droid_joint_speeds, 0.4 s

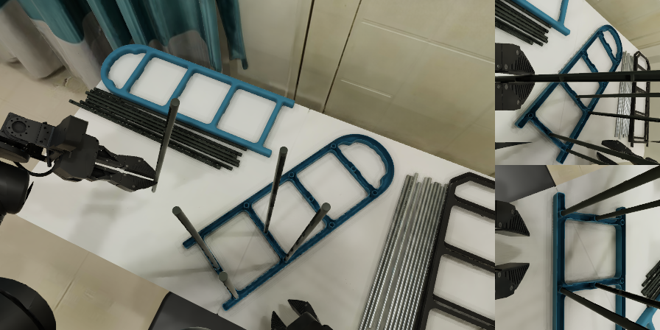R joints -34 -62 95 -140 -55 33 -33, 186 -45 69, 29 50 -81, 86 -50 0, 35. L joints 29 36 35 -117 4 10 -86, 299 320 197, 28 -69 -66, -95 -30 -8, 9. Camera 150 28 888, 35 16 -92, 42 -91 0

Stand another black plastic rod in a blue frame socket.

[0.00, 0.00, 0.00, 0.00, 0.00, 0.00, 0.00, 0.68, 0.12, -0.14, -0.08, 0.07, 0.38, -0.20, 0.05, 1.00]
